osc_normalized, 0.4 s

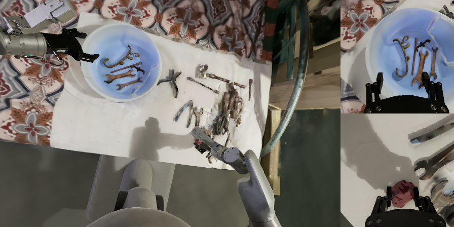R 263 -243 14, 8 16 -98, 90 -44 0, 38. L 495 287 191, 48 -47 -74, -70 -71 0, 69. Camera 309 72 713, 7 -19 -98, 24 -95 21

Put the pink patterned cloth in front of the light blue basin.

[-0.004, -0.002, 0.020, 0.000, 0.000, 0.000, 0.23, 0.000, 0.000, 0.000, 0.000, 0.000, 0.000, -0.99]
